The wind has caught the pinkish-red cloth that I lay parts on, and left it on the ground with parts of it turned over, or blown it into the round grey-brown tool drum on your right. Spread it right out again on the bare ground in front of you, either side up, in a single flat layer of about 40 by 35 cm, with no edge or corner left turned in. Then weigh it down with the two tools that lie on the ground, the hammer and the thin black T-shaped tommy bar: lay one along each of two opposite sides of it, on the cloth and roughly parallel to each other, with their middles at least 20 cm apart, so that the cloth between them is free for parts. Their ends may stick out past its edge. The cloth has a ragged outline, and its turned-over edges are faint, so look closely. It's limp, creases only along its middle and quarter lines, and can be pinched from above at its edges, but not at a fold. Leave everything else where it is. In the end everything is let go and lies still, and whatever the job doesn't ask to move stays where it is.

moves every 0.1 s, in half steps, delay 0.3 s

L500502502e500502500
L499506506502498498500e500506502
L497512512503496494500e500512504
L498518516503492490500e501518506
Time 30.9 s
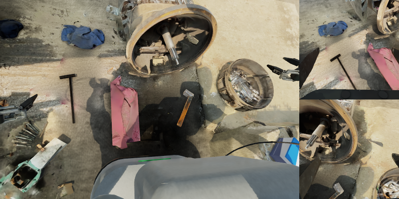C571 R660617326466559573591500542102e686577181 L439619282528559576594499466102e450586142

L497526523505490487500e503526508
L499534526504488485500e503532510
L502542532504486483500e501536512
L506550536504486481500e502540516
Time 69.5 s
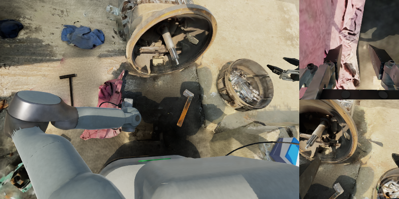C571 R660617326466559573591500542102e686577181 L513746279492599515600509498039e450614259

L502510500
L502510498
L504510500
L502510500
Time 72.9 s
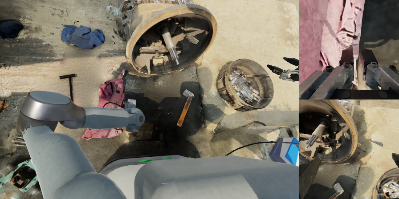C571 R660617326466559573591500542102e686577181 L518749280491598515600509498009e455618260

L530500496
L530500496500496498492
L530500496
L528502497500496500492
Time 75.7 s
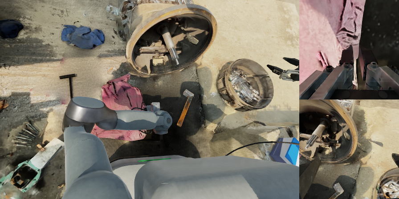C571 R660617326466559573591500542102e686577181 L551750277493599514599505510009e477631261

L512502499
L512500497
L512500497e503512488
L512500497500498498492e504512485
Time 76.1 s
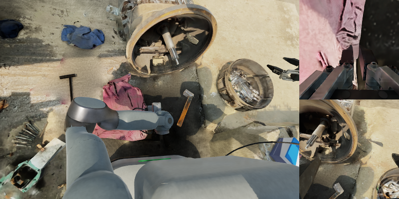C571 R660617326466559573591500542102e686577181 L553750277494599515599505510009e478632261

L511502495
L508500497
L506500497
hold
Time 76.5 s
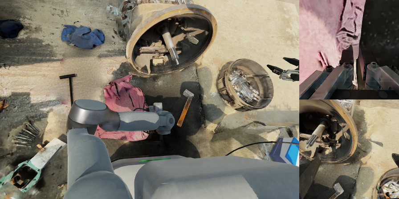C571 R660617326466559573591500542102e686577181 L554750277494599514599504511009e479633259

hold
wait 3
L500500500500498500529
L500500500500498500529
L500500500500500500524
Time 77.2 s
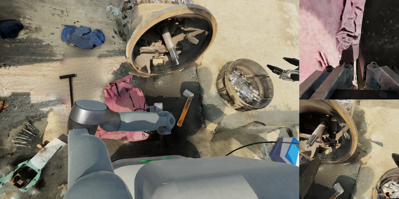C571 R660617326466559573591500542102e686577181 L555750277494599514599504511009e480633259

L498500500500500500508
hold
hold
hold
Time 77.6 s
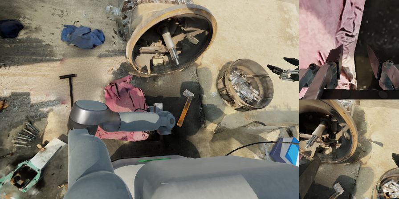C571 R660617326466559573591500542102e686577181 L555750277494599514599504511036e480633259

hold
L498456500
L496414502
L491392511
L481392512
L471396514
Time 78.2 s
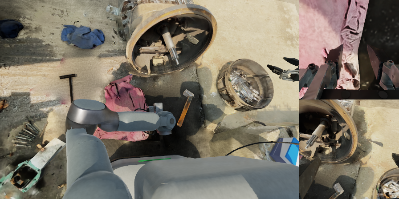C571 R660617326466559573591500542102e686577181 L554745276493599514599505512037e477631260

L474396515e452438536
L471396514e455428542
L466396516
L481438508
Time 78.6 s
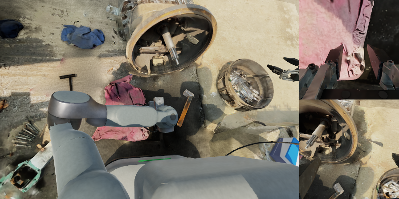C571 R660617326466559573591500542102e686577181 L548724278494599514599505512037e467623264

L501478506e495482511
L502498498e503492508
hold
hold
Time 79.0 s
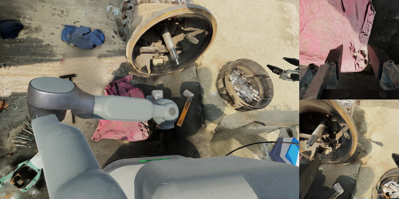C571 R660617326466559573591500542102e686577181 L543709280494599514599504512037e460613269

L497504506e500498500
L489516524502500500500e492496497
L472532548506498497500e481492492
L452546570510496497500e468488486
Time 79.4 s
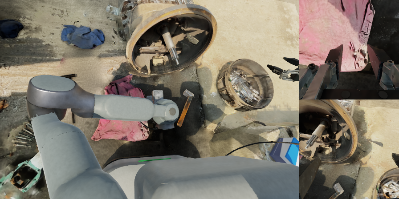C571 R660617326466559573591500542102e686577181 L543708280495599514599504511037e459612269

L430558585510496497500e461486480
L411566593510496497500e457482477
L383570599510496499500e452480474
L362568593510496501500e450478470
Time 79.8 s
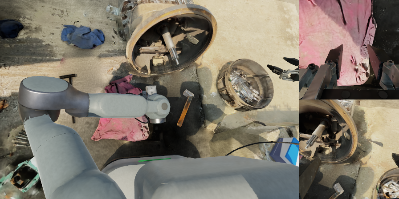C571 R660617326466559573591500542102e686577181 L538715291498598519599499512037e455610267

L339566584508496501500e447474464
L323562568504498500500e447472462
L307552554e449470460
L299542534e453470459
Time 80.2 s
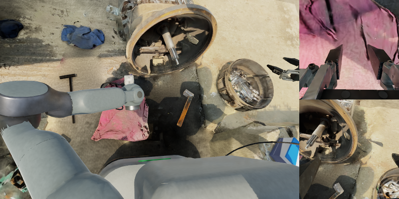C571 R660617326466559573591500542102e686577181 L516729310502597526599495513037e445606261

L302532516498496502500e457470459
L310522497e461470460
L321510487496494500500e465472464
L344504477494494501500e472476467
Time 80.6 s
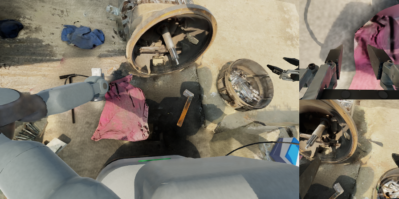C571 R660617326466559573591500542102e686577181 L480738319503596527599493513037e435600253

L371498479496494500500e479482474
L407496479496496500500e486486482
L442496487e491492489
L477498497e498498496
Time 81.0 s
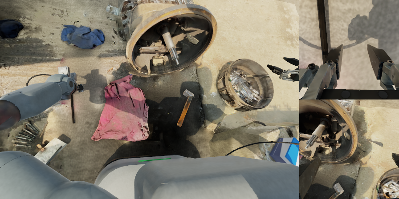C571 R660617326466559573591500542102e686577181 L445740315504597524598492516037e428595246

hold
hold
hold
hold
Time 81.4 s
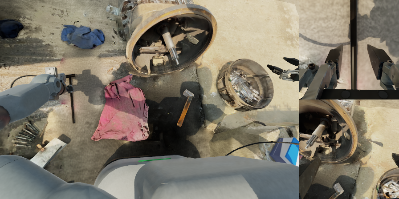C571 R660617326466559573591500542102e686577181 L438740313503597523598493517037e427593244

L500504500
L502508500
L504510500
L504510502
L502506502
L502508500
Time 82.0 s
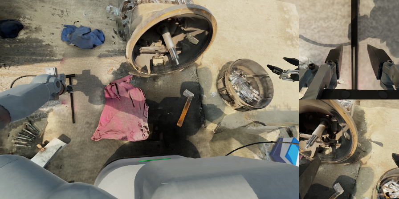C571 R660617326466559573591500542102e686577181 L438741313503597522598493517037e427594244

L504510500
L504510500
L504510502
L502506500
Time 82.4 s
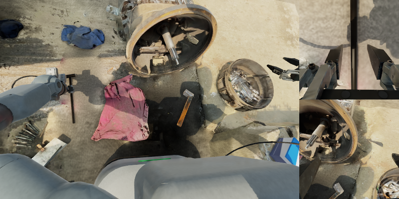C571 R660617326466559573591500542102e686577181 L438743313503597523598493517037e428595245

L504508500
L504508500
L504510500
L504510500
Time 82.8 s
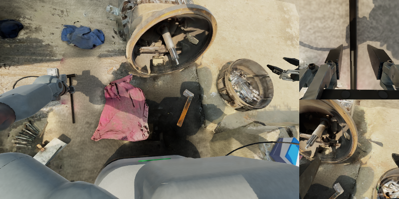C571 R660617326466559573591500542102e686577181 L438744313503597523598494517037e428596245

L502508500
L502508500
L502510500
L504512498
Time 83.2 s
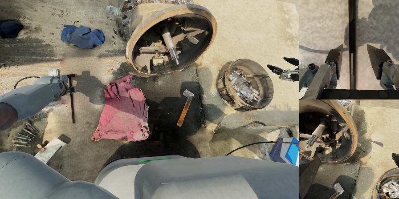C571 R660617326466559573591500542102e686577181 L439745314503597523598493517037e429597246

L502512498
L500506498
L500506500
L502510500
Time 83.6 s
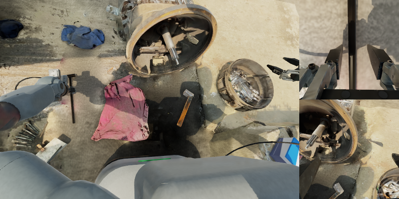C571 R660617326466559573591500542102e686577181 L439747314503597523598493517037e430598246

L502512498
L502512498
L500508498
L500500500
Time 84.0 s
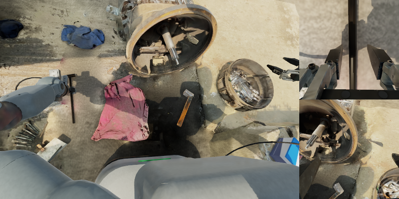C571 R660617326466559573591500542102e686577181 L439748314503597523598493517037e431599247

L500500500
hold
hold
L502500500500500500464
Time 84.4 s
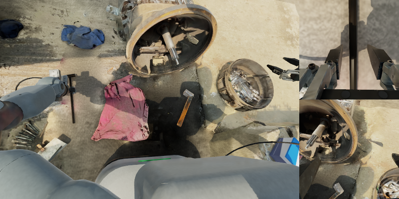C571 R660617326466559573591500542102e686577181 L439749314503597523598493517037e431600247

L502500500500500500464
L502500500500500500474
L502500502502500500490
L502500502502500500489
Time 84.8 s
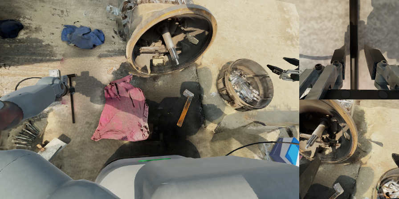C571 R660617326466559573591500542102e686577181 L438749314502597523598494517012e431600247

L502500502500500500489
L502486500
L502470500
L512436499
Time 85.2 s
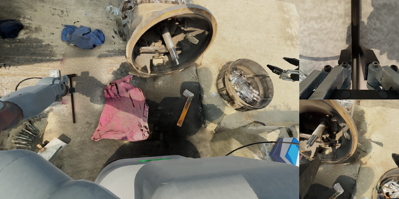C571 R660617326466559573591500542102e686577181 L439749314502597523598494517012e430599247

L526410497
L529438503
L523476509
L504496503
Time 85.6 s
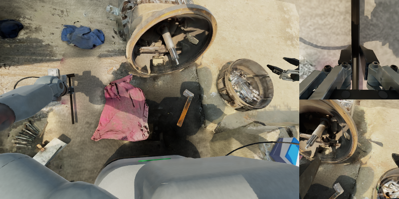C571 R660617326466559573591500542102e686577181 L439741312501598522598495518012e428595244

L497498504
L497498504
L497498504
L497498504
